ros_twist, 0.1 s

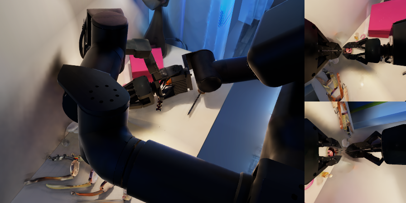R 531 -59 28, 72 66 -22, 68 -73 -1, 30. L 537 -51 79, 18 8 -98, -68 73 -6, 3. Camera 83 448 818, 31 -57 -76, -88 -47 -1

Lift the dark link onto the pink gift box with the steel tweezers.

right_twist: {linear: {x: 0.000, y: -0.002, z: -0.022}, angular: {x: -0.07, y: 0.08, z: 0.00}}
right_gripper: {position: 0.031}
left_twist: {linear: {x: 0.012, y: 0.004, z: 0.012}, angular: {x: 0.02, y: -0.03, z: -0.01}}
left_gripper: {position: 0.000}
